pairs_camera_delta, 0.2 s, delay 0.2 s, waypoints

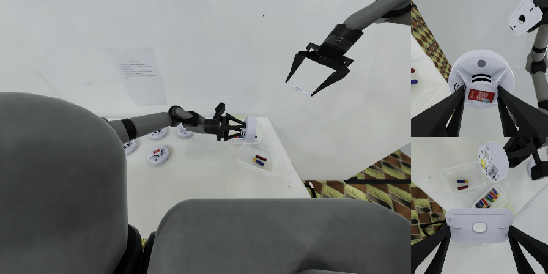R 283 -152 372, -31 68 66, -72 -62 29, 77. L 132 -30 450, 97 9 -23, -15 -50 -85, 43. Base. Camera 494, -1 -70 -72

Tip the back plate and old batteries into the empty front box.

R: position x=-13 y=+57 z=-13 rotation rx=+1.1 ry=-1.0 rz=-5.0 grip=-11 | L: position x=-44 y=-28 z=-22 rotation rx=+4.9 ry=+8.1 rz=-20.1 grip=-43 | base forward=+0 left=+0 turn_left=+0.1
